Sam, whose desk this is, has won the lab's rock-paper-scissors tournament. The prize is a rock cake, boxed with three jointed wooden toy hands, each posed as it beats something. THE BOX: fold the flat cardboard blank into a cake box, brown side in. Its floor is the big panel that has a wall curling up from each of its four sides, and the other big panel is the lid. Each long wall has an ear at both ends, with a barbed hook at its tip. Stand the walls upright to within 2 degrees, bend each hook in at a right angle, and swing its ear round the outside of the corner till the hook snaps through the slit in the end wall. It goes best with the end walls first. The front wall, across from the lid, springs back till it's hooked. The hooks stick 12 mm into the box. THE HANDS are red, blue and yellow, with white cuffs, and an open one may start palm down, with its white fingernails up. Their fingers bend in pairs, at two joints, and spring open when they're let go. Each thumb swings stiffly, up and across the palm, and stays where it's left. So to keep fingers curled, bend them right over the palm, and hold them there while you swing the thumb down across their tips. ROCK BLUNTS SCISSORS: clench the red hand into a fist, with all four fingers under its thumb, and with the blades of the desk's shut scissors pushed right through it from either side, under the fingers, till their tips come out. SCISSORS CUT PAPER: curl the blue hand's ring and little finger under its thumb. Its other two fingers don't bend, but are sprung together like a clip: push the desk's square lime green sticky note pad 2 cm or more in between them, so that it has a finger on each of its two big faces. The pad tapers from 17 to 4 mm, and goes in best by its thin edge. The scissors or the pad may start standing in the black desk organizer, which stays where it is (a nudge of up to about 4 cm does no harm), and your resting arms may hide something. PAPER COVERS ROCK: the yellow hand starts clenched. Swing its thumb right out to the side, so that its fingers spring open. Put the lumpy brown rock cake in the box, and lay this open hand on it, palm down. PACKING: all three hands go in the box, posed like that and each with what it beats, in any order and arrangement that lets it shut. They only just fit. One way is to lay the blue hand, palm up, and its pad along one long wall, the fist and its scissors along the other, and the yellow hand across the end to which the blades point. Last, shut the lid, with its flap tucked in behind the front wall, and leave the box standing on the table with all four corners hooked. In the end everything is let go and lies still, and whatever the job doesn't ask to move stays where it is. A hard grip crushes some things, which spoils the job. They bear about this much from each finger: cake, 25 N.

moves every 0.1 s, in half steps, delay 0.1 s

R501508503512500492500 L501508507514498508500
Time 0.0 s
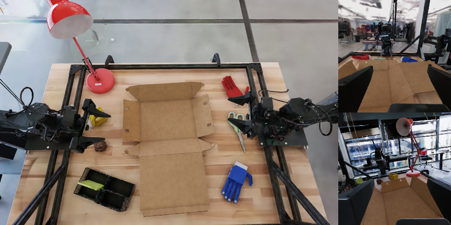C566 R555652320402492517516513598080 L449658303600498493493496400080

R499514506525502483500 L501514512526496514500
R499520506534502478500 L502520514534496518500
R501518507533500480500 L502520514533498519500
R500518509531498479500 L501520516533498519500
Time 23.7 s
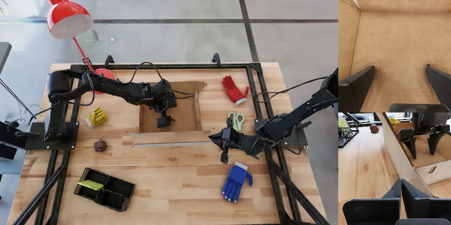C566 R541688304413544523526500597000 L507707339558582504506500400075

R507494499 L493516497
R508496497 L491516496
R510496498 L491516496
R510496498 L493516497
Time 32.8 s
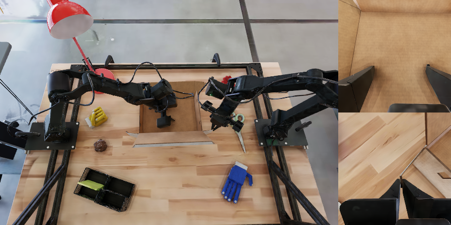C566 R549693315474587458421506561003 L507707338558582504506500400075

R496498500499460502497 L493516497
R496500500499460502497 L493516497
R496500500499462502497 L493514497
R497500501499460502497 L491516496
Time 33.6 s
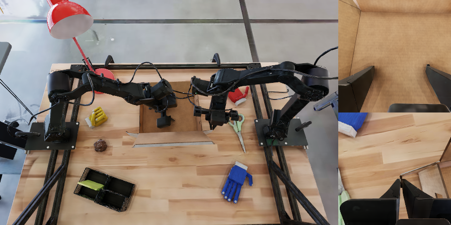C566 R548693315498586449401504511003 L507707338558582504506500400075

R496500498499460502498 L493516497
R496500498499460502498 L491516496
R496500500501468503498 L491516496
R496500498499474502498 L493516497
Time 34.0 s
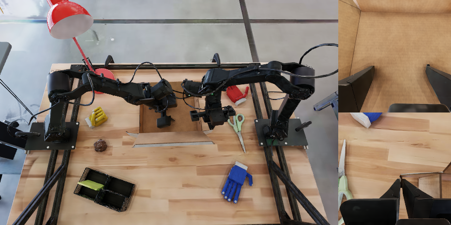C566 R547693315511586450401503483003 L507707338558582504506500400075

R498500499500488500498 L493516497
L493516497
R500500500500500500514 L491516496
R500500500500500500508 L493516497
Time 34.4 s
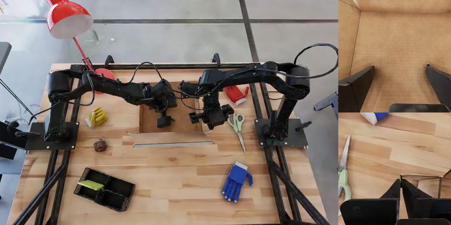C566 R547693314515586451403502475003 L507707338558582504506500400075

R500500500500500500505 L493516497
L493514497
L491518496
L493516497
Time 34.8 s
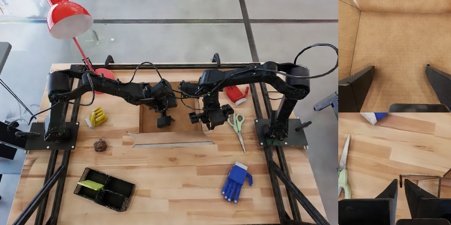C566 R547693314515586451403502475010 L507707338558582504506500400075

L493516497
R498488499 L491516496
R498476499500504500500 L491518496
R496470498500506500500 L493516497
R496470498500506500500 L493516497
R498474499500504500500 L491516496
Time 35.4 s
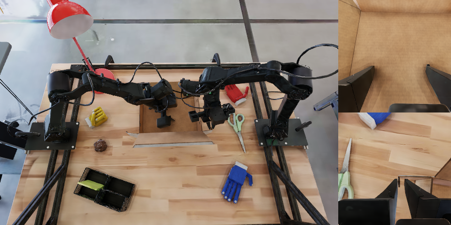C566 R546689314513586451403502478010 L507707338558582504506500400075

R496486498500510500512 L491516496
R493494497503518499512 L493516497
R492498494503522499508 L493516497
R492500494501520498500 L491518496
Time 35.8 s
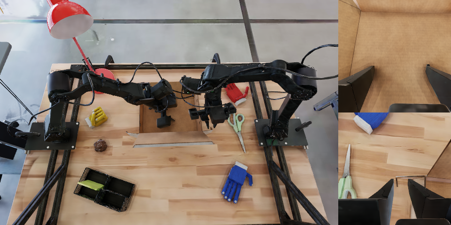C566 R545686314509587451401503487021 L507707338558582504506500400075

R495500496500510500500 L491516496
L493516497
L491516496
L491518496
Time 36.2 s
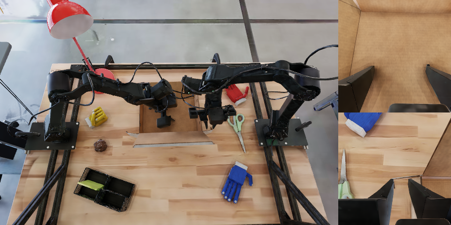C566 R544686313506587451400503493022 L507707338558582504506500400075

L493516497
L493516497
L493514497
L493516497
L493516497
L493516497
L493516497
L491518496
L493516497
R493500497501516498509 L493516497
R485500495503532499509 L491516496
R482500492503542499515 L491516496
R482498492502540501510 L493516497
R482498492503540499515 L493516497
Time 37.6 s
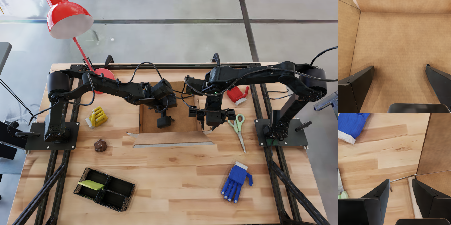C566 R542686313498588452401504511034 L507707338558582504506500400075

R482498492503540499511 L491518496
R482498492503540499516 L491516496
R482500492502540501510 L493516497
R487510494502526501509 L491516496
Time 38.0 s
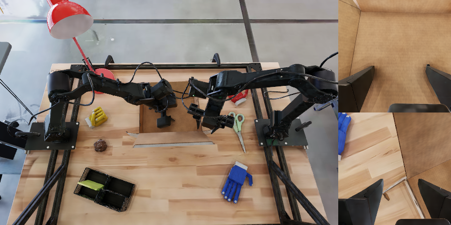C566 R538686311485589457409504541055 L507707338558582504506500400075

R495518498500514500500 L491518496
R498520499500506500500 L493516497
R498520499501506498500 L493516497
R498514499 L491516496
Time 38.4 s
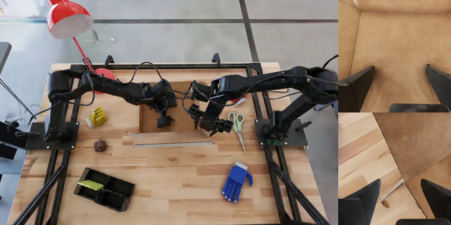C566 R537689310480589459413504550061 L507707338558582504506500400075

R500512500 L493514497
R500512500 L493516497
R500514500 L493516497
R500512500 L491518496
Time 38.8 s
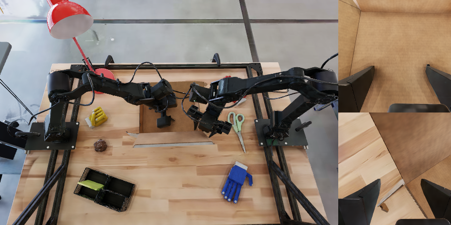C566 R537691310480589460414504551061 L507707338558582504506500400075

R501508503500492500495 L491516496
R502502505500482500495 L493516497
R503500508500472500488 L491516496
R503500508500468500491 L493516497
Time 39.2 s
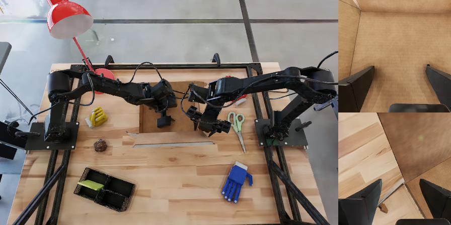C566 R537692311484589458410504544055 L507707338558582504506500400075

R501500507500474500494 L493516497
R501500507500474500490 L493514497
R501502507500472500491 L493516497
R499500506500468500486 L491516496
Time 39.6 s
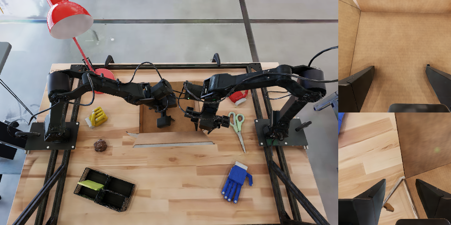C566 R537692312492589455403504526042 L507707338558582504506500400075

R499500506500470500490 L491516496
R498500505500474500486 L493516497
R498500504500480500491 L493516497
R497500503500484500489 L493516497
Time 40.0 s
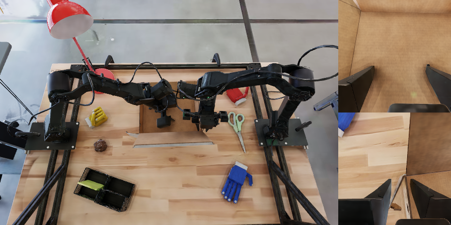C566 R537692313501589454400504506026 L507707338558582504506500400075

R497502501500488500493 L491516496
R496502500500492500491 L493516497
R496500500500494500494 L493516497
R495500502500496500493 L493514497
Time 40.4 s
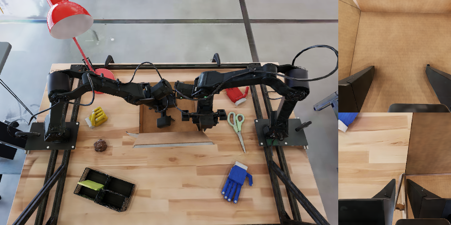C566 R537693313504589454400504499014 L507707338558582504506500400075

R495500502 L491516496
R497500501500500500489 L493516497
R497498501500500500491 L493516497
R500500500500500500495 L491516496
